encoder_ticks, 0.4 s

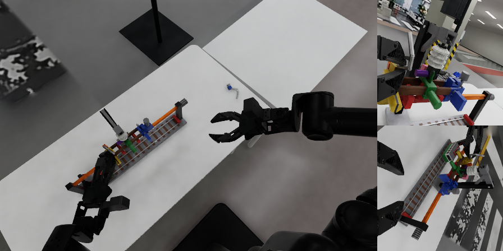R joints 116 -74 -92 -135 -75 14 7, 414 -277 268, 65 50 -57, 61 -80 -1, 46. L joints -68 46 -102 -84 8 -10 13, 614 57 221, 65 -73 -23, -42 -9 -90, 6. Camera 242 6 1053, 28 -27 -92, -69 -72 0
3368,1202,998,517,1195,2206,2130,46,1273,2573,886,1097,2138,1930,2191,6

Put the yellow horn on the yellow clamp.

3368,1202,998,517,1195,2206,2130,46,1303,2569,913,882,2217,2284,2313,0
